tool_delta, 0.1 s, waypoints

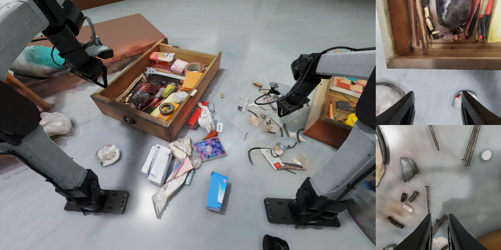R 379 503 427, 2 100 10, 90 -6 43, 20. L -330 328 446, 0 98 20, 89 9 -44, 52. Camera 557, -3 80 60, 100 4 0

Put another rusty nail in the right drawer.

R502492500499500499501 L500500500499500499500
